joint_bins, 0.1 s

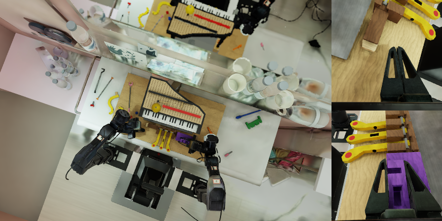R joints 19 101 -54 2 64 -47, 268 -74 120, -5 93 -36, 100 6 0, 18. L joints -15 88 -58 32 -42 36, 242 151 128, 13 -76 -64, -89 -37 25, 0. Camera 329 46 1296, 6 2 -100, 36 -93 0

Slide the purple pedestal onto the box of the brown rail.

128 128 128 128 128 128 12 135 131 134 118 119 144 0
